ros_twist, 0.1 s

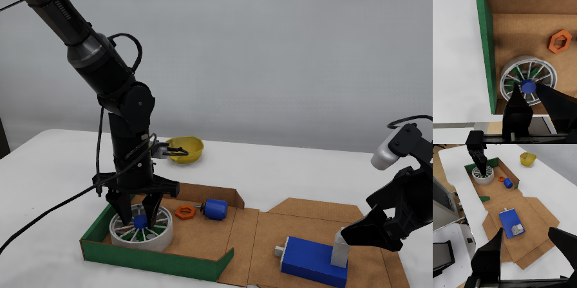R 265 -198 119, 33 62 -71, 88 -47 0, 89. L 284 156 44, 0 0 -100, 0 -100 0, 39. Camera -167 -73 435, 88 18 -45, 20 -98 0

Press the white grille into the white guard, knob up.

right_twist: {linear: {x: 0.000, y: 0.000, z: 0.000}, angular: {x: 0.00, y: 0.00, z: 0.00}}
right_gripper: {position: 0.090}
left_twist: {linear: {x: -0.009, y: 0.000, z: 0.031}, angular: {x: 0.00, y: 0.00, z: 0.00}}
left_gripper: {position: 0.040}
